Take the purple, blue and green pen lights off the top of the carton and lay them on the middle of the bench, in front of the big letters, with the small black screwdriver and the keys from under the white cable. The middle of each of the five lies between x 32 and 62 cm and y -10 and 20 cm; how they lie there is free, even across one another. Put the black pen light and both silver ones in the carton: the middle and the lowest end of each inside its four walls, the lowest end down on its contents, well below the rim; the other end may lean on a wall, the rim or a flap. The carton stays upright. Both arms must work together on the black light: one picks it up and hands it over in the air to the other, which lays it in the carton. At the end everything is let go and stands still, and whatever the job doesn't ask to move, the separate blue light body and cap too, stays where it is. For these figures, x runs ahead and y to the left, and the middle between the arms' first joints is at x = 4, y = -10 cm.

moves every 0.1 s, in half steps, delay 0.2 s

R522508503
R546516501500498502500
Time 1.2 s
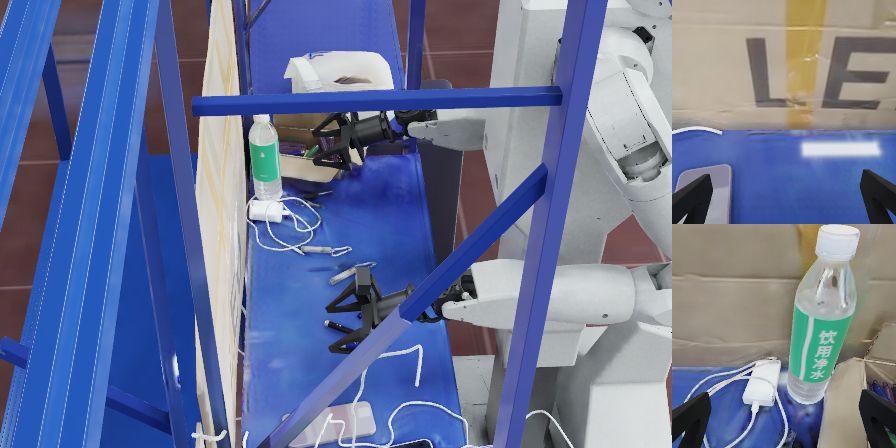C543 R489853690406533496496500600089e649845692 L499856566407536495494500600089e657845583

R566528502500498502460
R574536504500498500460
R576534504500498500460e575452524
R574530504500498502470e572450528
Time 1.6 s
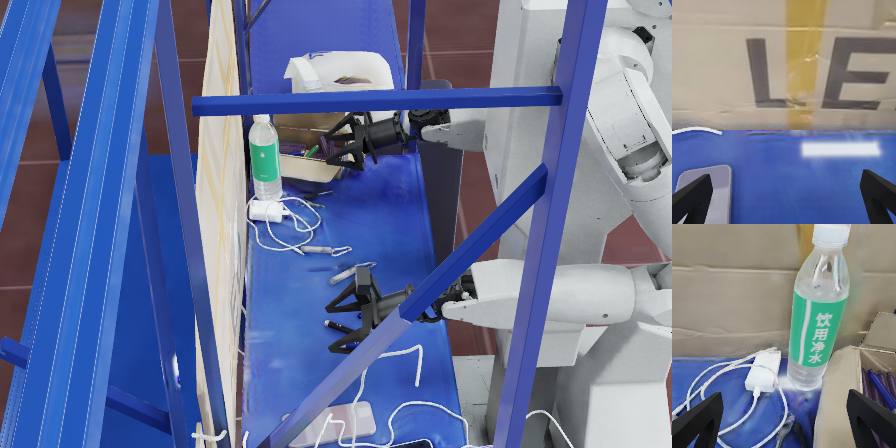C543 R497855691405530496496500600064e658841693 L499856566407536495494500600089e657845583

R574530506500498502485
R570530504
R548524501
R538518500500500500500
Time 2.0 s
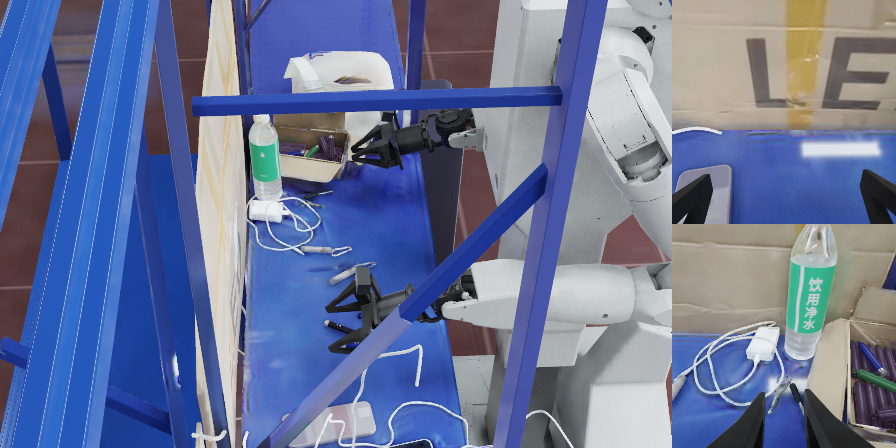C543 R511859693404527495495499600023e671832696 L499856566407536495494500600089e657845583

R536514500
R536516500
R536520500
R520512499500498500500e514486509
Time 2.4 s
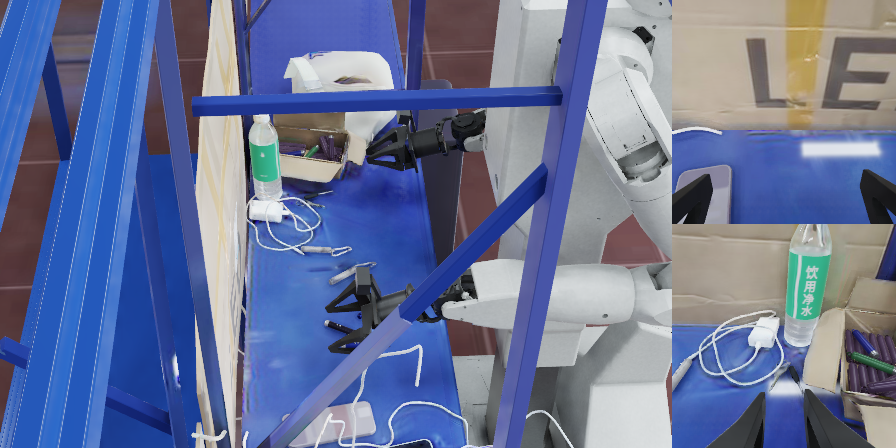C543 R517860693403525495495499600023e677826697 L499856566407536495494500600089e657845583

R516510499e510488509
R516512499
R518512497
R518512499
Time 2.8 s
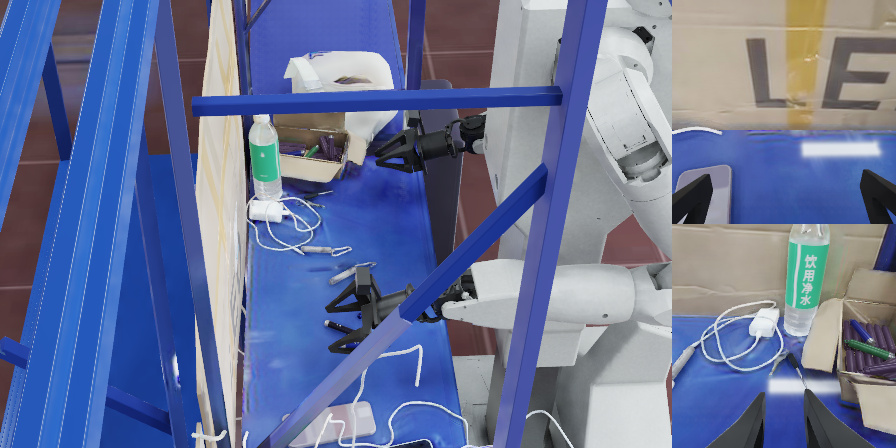C543 R522863694403525495494499600023e681823697 L499856566407536495494500600089e657845583

R516512499
R516512499498500500500
R512510499
R508508498
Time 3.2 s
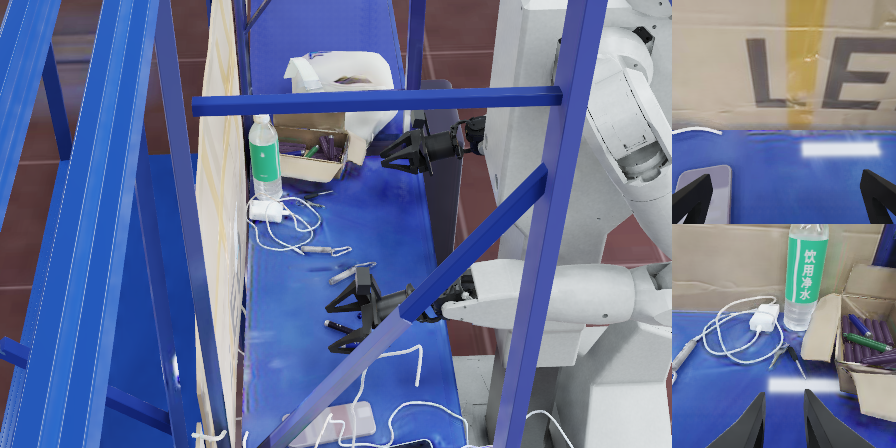C543 R525864694403525495494499600023e683821697 L499856566407536495494500600089e657845583

R502506496
R500506496
R502506496
R502506496
R500504498
hold
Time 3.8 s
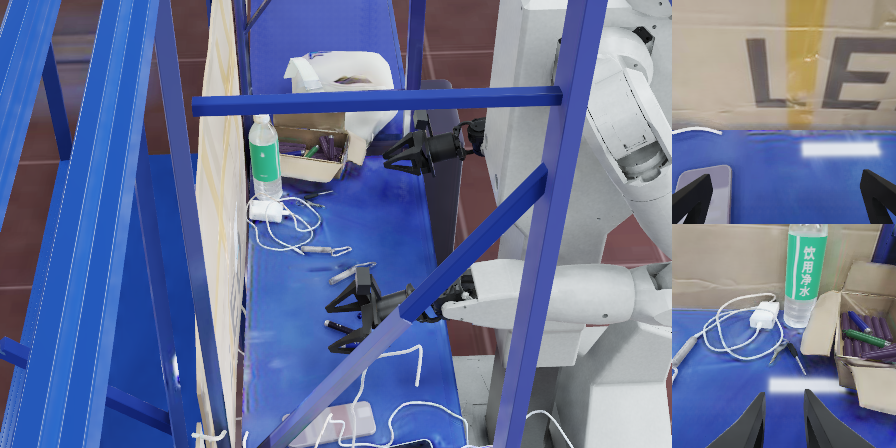C543 R526864694403525495494499600023e683820697 L499856566407536495494500600089e657845583

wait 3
L497502522500508498500
L493502544502516494500
L492504562502524492500
L488500565502526492500
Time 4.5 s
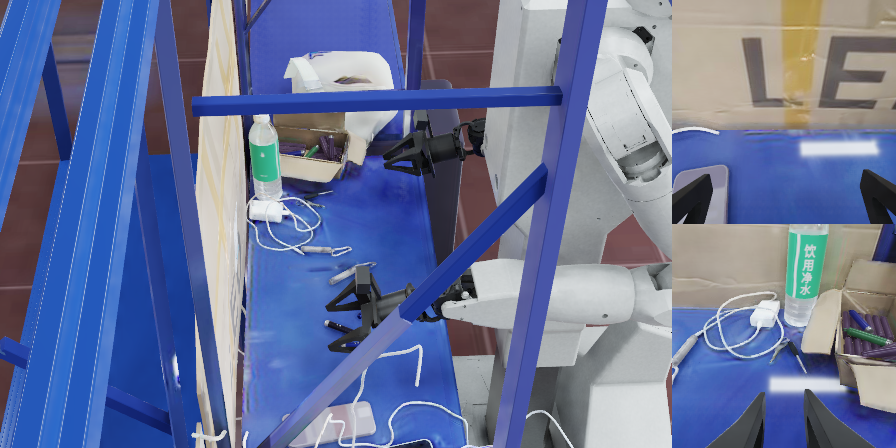C543 R526865694403525494494500600023e683820697 L499857569407537498497500600089e657845582

L488500567502526492500
L486498567502526492500
L488500567502528492500
L488502567502530492500
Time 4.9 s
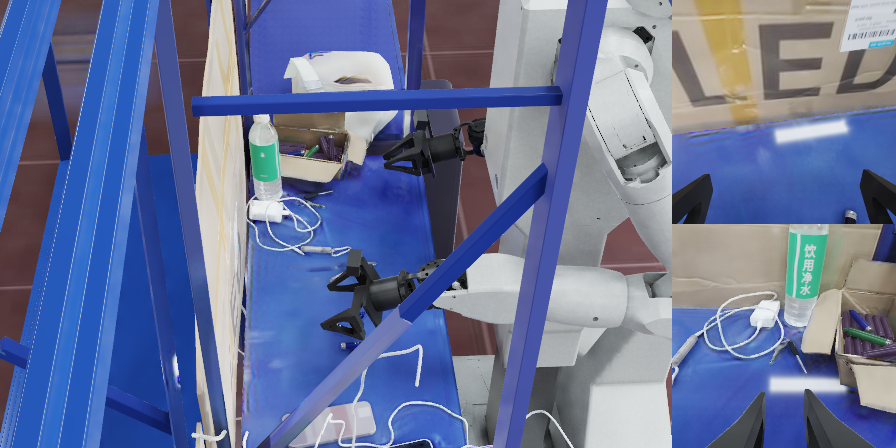C543 R526865694403525494494500600023e683820697 L497857581410542513513498599089e654846577

L488504565503528490460
L486502565503528490460
L486498567502530492460
L486500565502530492470
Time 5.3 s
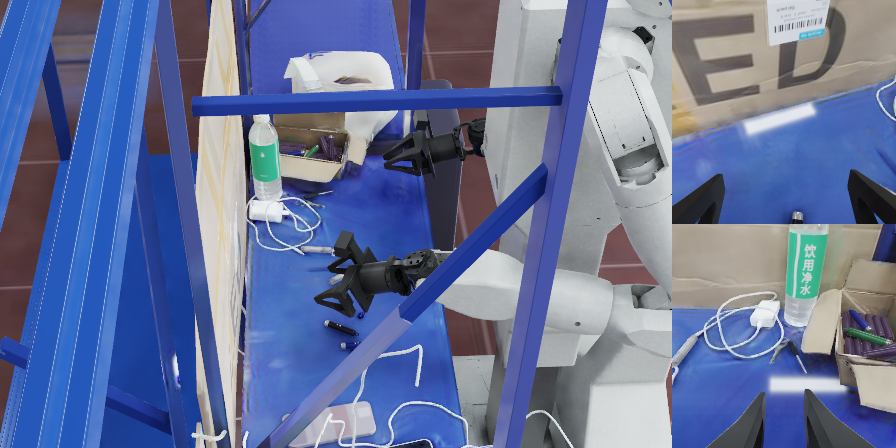C543 R526865694403525494494500600023e683820697 L495858598419548534535493593064e646848568

L484502563503528490485
L484502563503528490500
L484500565502530492500e426506458
L484500563502530492500e422504457
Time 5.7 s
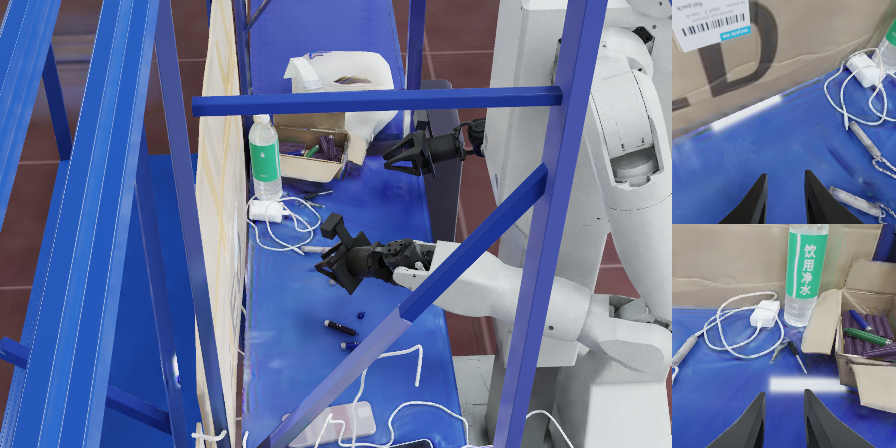C543 R526865694403525494494500600023e683820697 L494859613432552552554487583022e635850562

L484502561502530492500
L482500561502528492500
L484500563503528490500
L484500563502528492500
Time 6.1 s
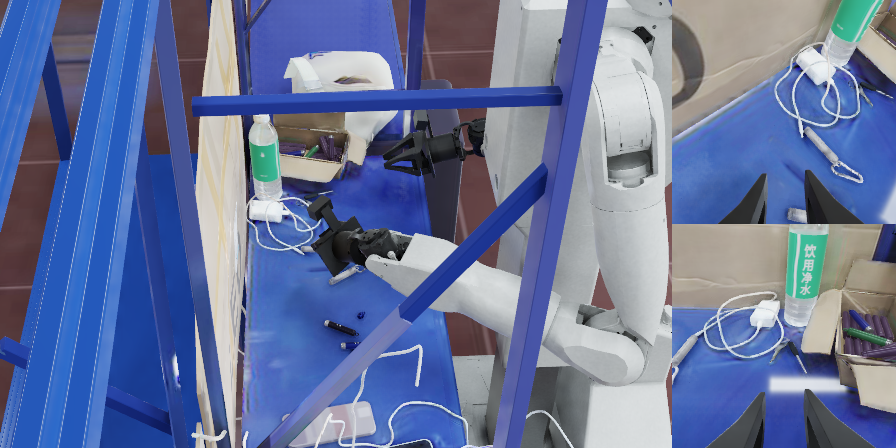C543 R526865694403525494494500600023e683820697 L492860627449554567569480569022e620851556

L480498563502528492500
L482500563502528492500e405490484
L480498563502528492500e405488488
L481498559502528492500
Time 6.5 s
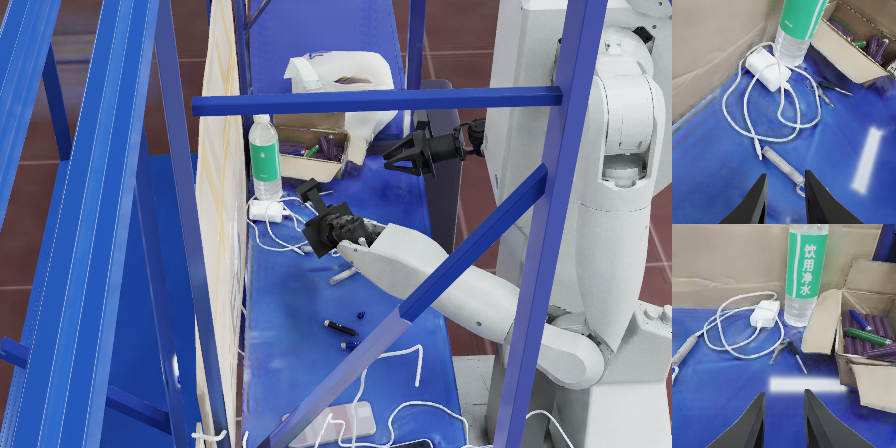C543 R526865694403525494494500600023e683820697 L491861642468555577581473552022e605851554

L478498561500524494500
L480498565502524496500
L488498573502524496500
L488498571500522498500
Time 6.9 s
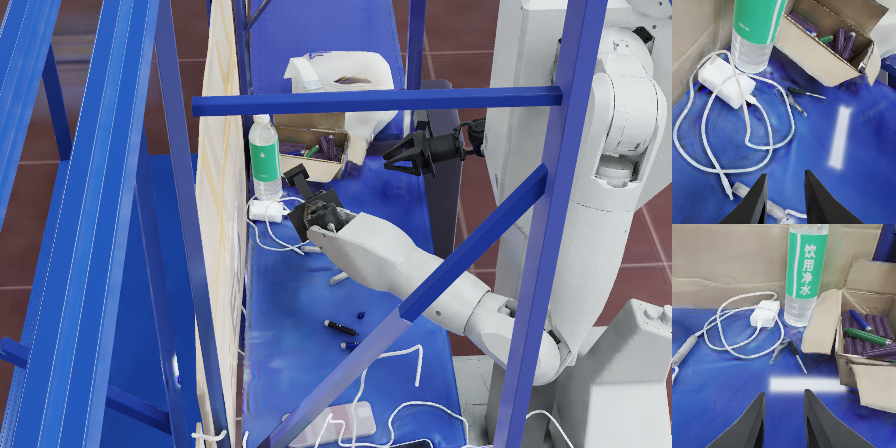C543 R526865694403525494494500600023e683820697 L489862655488555582588467535022e588849554

L490498572500520500500e425480522
L490500572498520502500e428478524
L492500568496520504500
L492500570496518506500
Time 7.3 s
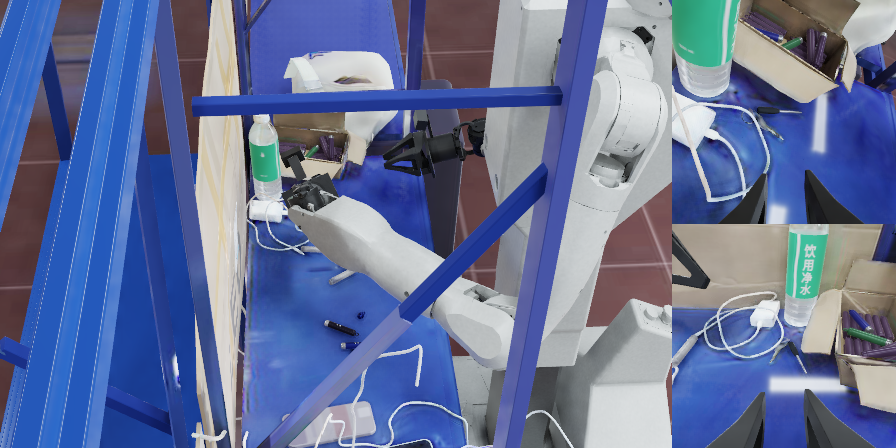C543 R526865694403525494494500600023e683820697 L490864670503556583591464520022e574846559

L498500572498516508500
L504504576495516510500
L508506575495516510500
L510508573493514510500
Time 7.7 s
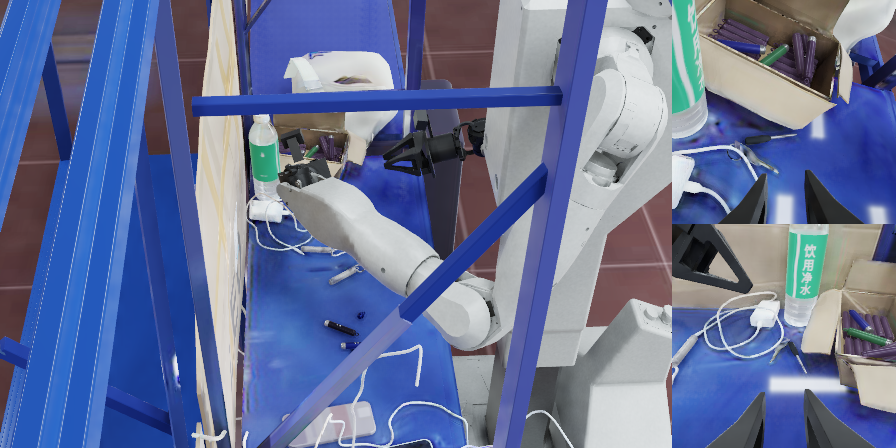C543 R526865694403525494494500600023e683820697 L489865683511559580594469510022e563843566

L506506572493512514500
L508506573493514514500
L510506575493514514500
L508506569493512514500
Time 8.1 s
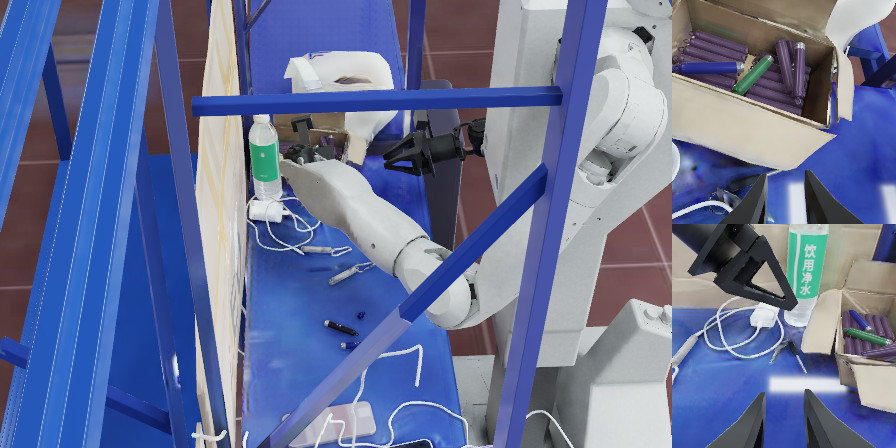C543 R526865694403525494494500600023e683820697 L492869697514564575597476502022e557840575

L503500546496508508500
L502500538498506506500
L502504534496506508500
L502506534496506508500
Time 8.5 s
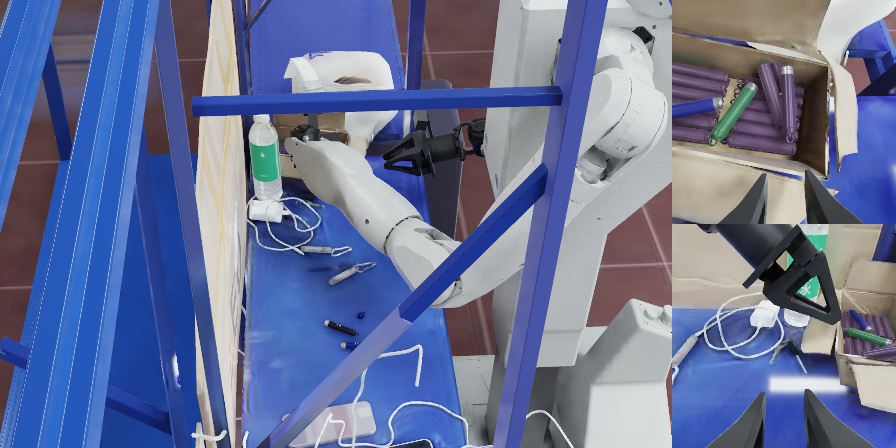C543 R526865694403525494494500600023e683820697 L495871708516568571598482495022e553838584

L506500534498506506500
L503496524
L499500516498502504500
L499502514e484488505
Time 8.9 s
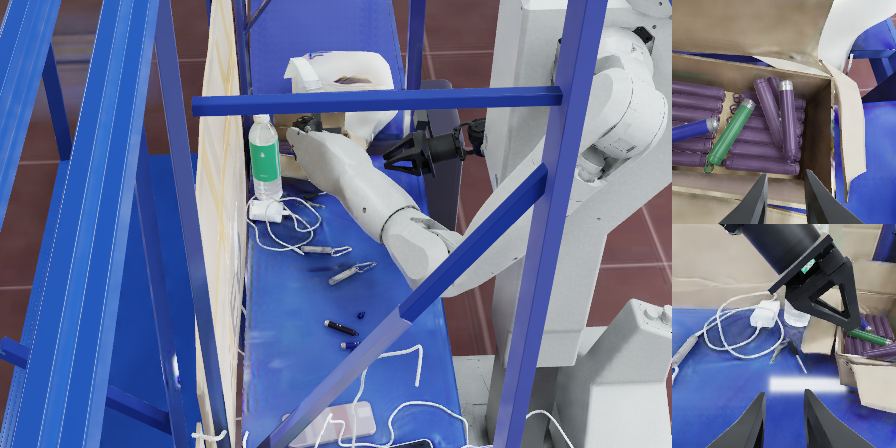C543 R526865694403525494494500600023e683820697 L495872714516571569599486492022e551836588

L501502518498502504500e484488507
L501498518500504504500
L499498518500504504500
L501500516
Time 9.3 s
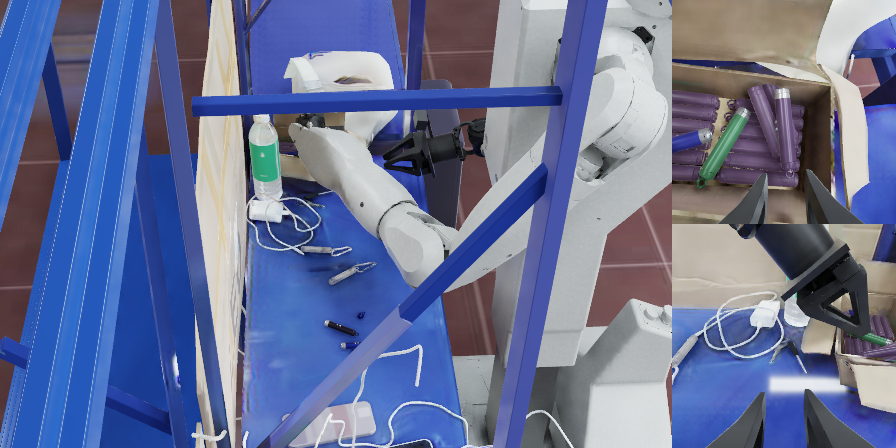C543 R526865694403525494494500600023e683820697 L496873717515572568599487491022e549835590

L501498510
L502498506
hold
hold
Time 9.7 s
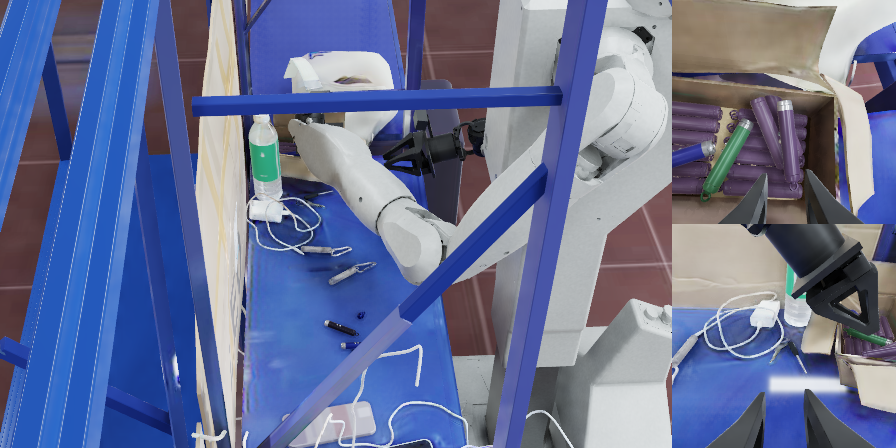C543 R526865694403525494494500600023e683820697 L496873719515572567599488490022e548834592

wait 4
L505510516
L510520529
L510516527
L511512525
L507516518
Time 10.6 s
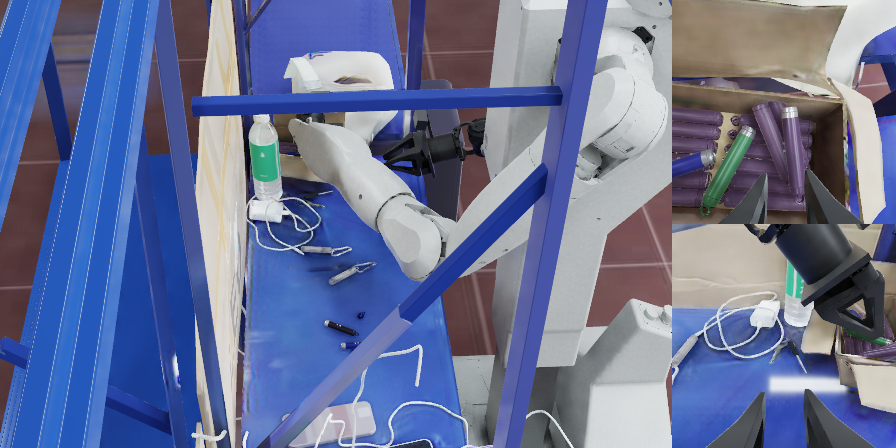C543 R526865694403525494494500600023e683820697 L496875721515573567599489490022e548834594

L505518516
L509516515e495494510
L507512514e492494506
L503510510
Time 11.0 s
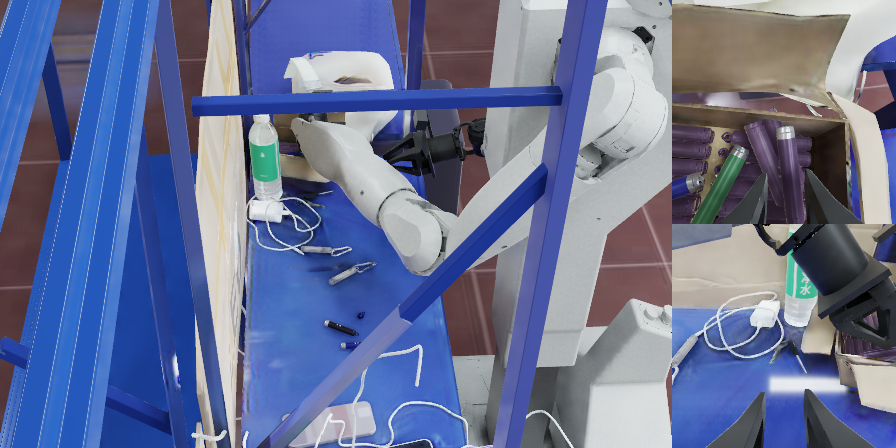C543 R526865694403525494494500600023e683820697 L497878725514572567599489490022e549834598

L495506510
L497508510
L501508510
L500506504
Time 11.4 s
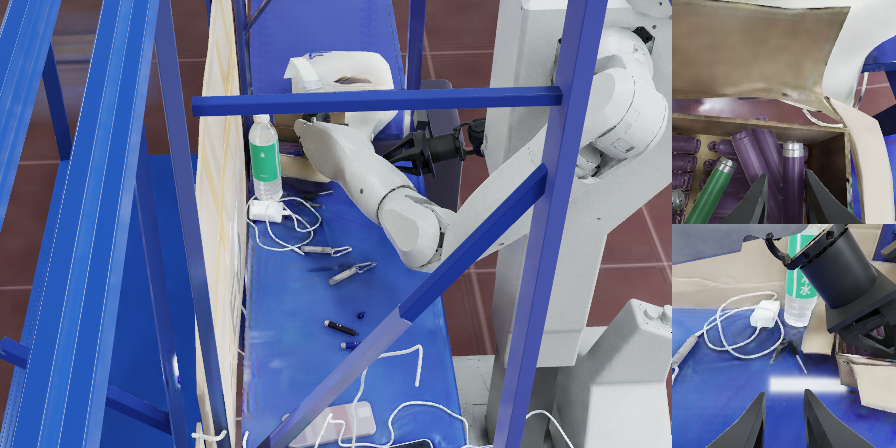C543 R526865694403525494494500600023e683820697 L499880727515572567599489489022e548833599

L500504500
L500504500
L500504500
L500504500498500500477
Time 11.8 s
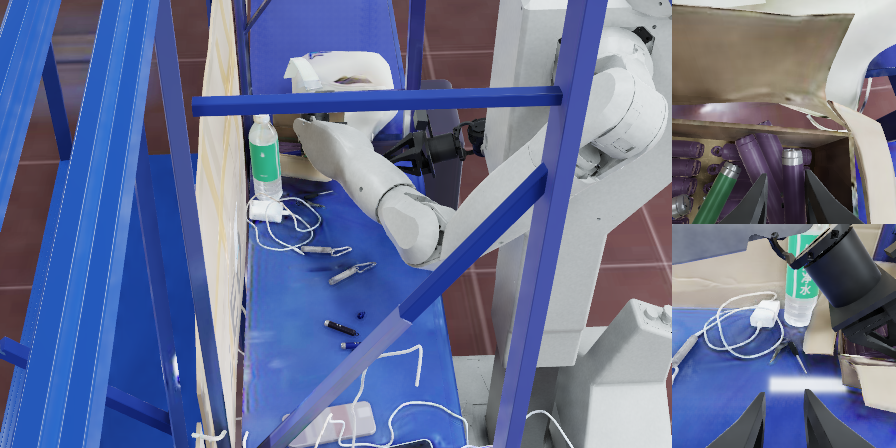C543 R526865694403525494494500600023e683820697 L498880728515572568599489490022e548833600

L500504498498500502477
L502504498500500500488
L502504498500500500488
L502504498500500500488
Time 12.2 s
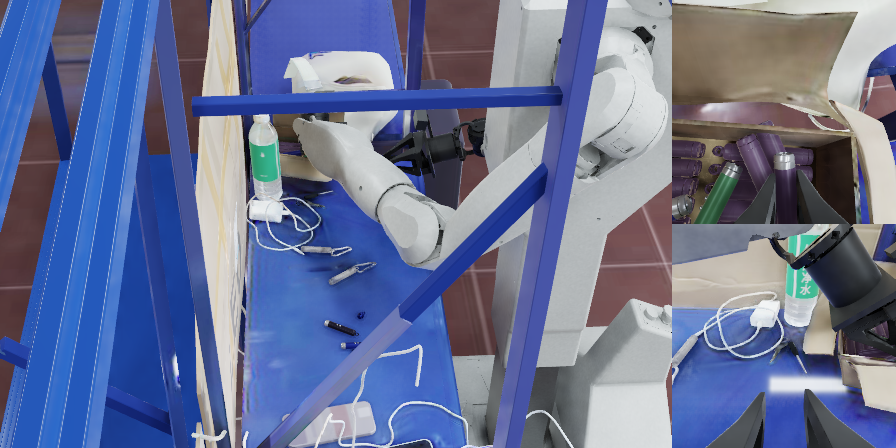C543 R526865694403525494494500600023e683820697 L498880729515573567599490490012e548833600

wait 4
L502476500504500498490
L502452500508498498490
L499432488512498499490
L492422473514498499490
L487448447510498501490
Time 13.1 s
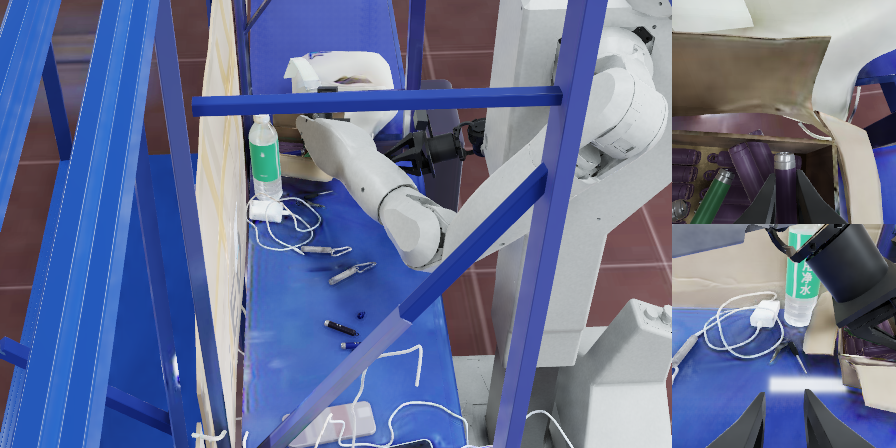C543 R526865694403525494494500600023e683820697 L500877729515571569599490489012e549833599

L488474429
L491490421502498498490
L493494421504498498490
L490490423
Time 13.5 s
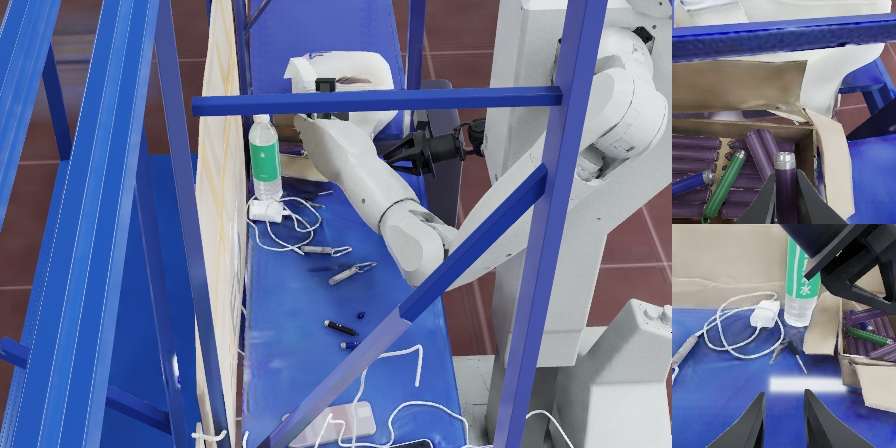C543 R526865694403525494494500600023e683820697 L498865720514565575599491489012e549835588

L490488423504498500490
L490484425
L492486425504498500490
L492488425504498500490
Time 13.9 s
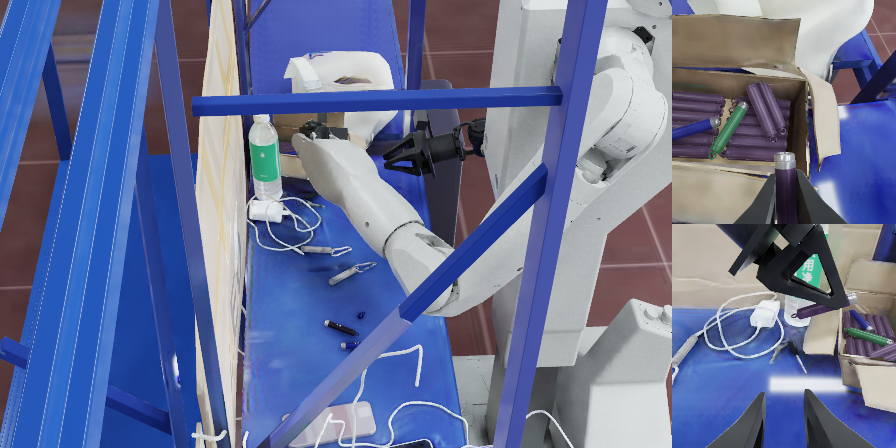C543 R526865694403525494494500600023e683820697 L498864706513563576599491490012e552837575

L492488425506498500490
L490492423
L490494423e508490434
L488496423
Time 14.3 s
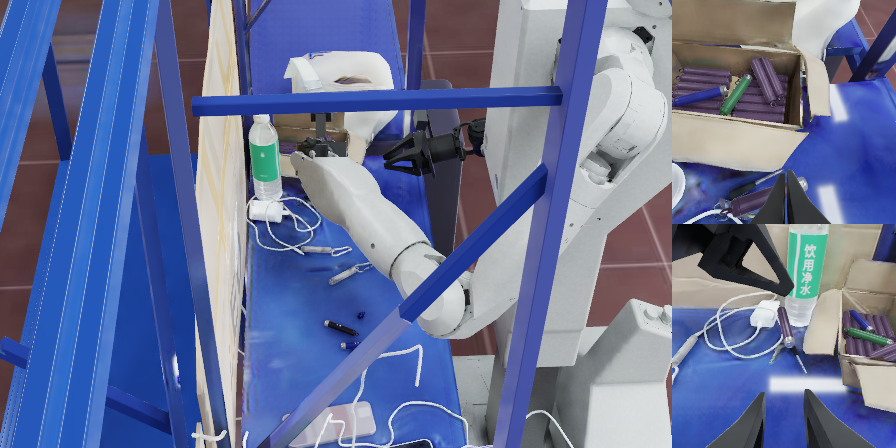C543 R526865694403525494494500600023e683820697 L497862692513561578599491491001e555837563

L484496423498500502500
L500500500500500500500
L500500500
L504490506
